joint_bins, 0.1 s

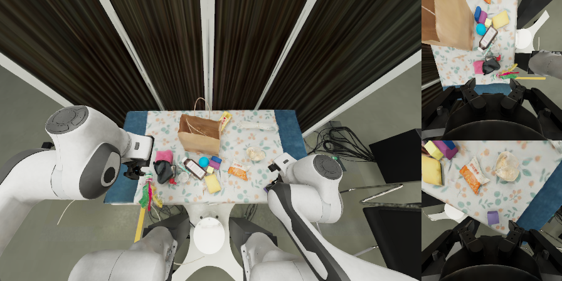R joints 3 -33 -15 -170 -12 137 -81, 304 -297 163, 0 0 -100, 58 -82 0, 85. L joints 1 -41 1 -152 0 112 46, 333 262 313, 1 0 -100, -100 -1 -1, 85. Camera 208 -3 867, 38 3 -93, 5 -100 -1

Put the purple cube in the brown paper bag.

126 135 123 124 123 139 121 255 128 128 128 128 128 128 128 255
